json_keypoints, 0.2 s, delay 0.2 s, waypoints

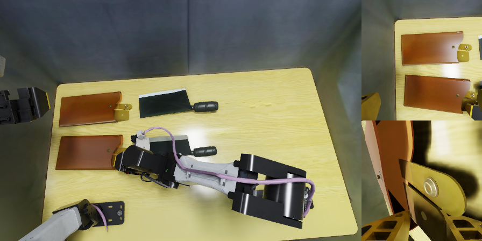R 157 208 27, 13 77 -63, -13 -62 -78, 28. L 277 359 299, 47 1 -89, 2 -100 0, 91. Camera 94 17 697, 28 -2 -96, -7 -100 0
{"right": {"points": [140.7, 116.5, 102.4, 160.0, 223.2, 45.7, 153.7, 193.6, 8.3]}, "left": {"points": [221.7, 358.5, 404.9, 278.7, 303.8, 298.8, 276.3, 415.0, 298.5]}}

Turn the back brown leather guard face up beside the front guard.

{"right": {"points": [148.9, 121.8, 101.1, 171.5, 231.6, 49.3, 163.6, 196.0, 3.4]}, "left": {"points": [221.3, 358.7, 405.4, 278.5, 303.0, 299.7, 276.3, 415.3, 299.0]}}
